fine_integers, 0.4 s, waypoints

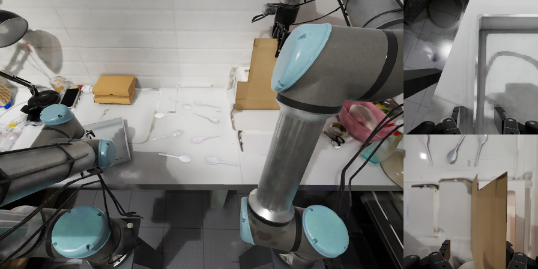R 655 -303 311, -9 0 -100, 100 0 -9, 70. L 281 426 22, 0 0 -100, 94 35 0, 50. Camera -108 9 750, 61 -1 -80, 0 -100 1
65529,-30266,31100,-21736,-21725,1026,7001,28141,42587,2233,-17883,-25828,32,5048

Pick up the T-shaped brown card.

65496,-30263,31271,-21772,-21712,1032,7041,28104,42591,2187,-17900,-25824,28,5021
